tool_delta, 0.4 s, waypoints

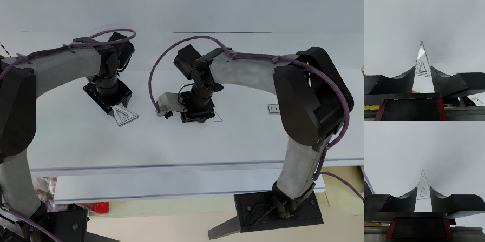R 90 698 383, -19 98 -6, -33 0 95, 37. L -161 687 395, -15 98 15, 69 -1 73, 45. Camera 713, 5 89 46, 100 -5 0

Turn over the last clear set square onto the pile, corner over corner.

R502502496500500500496 L499499500500501500520
